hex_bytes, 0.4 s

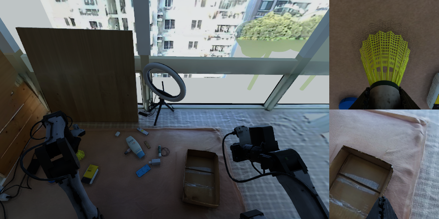R 318 626 359, -16 79 59, 97 2 24, 2. L -465 815 436, -1 99 -10, 97 -1 -22, 25. Camera 902, 3 73 68, 100 -3 0

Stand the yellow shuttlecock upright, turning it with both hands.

7E881180D7E07E780FF9A80F7FF8B4809802800C64
